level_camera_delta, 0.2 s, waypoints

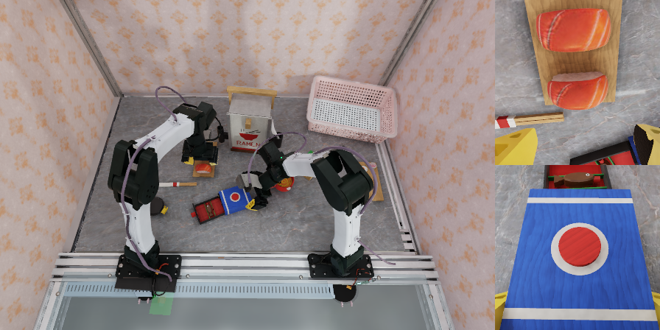R -3 912 405, -72 64 -26, -33 0 94, 78. L -159 849 509, 1 100 0, 100 -1 -5, 66. Camera 939, 1 86 50, 100 -1 0

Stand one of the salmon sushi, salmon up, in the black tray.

R500500500500500500491 L496505506501501500516
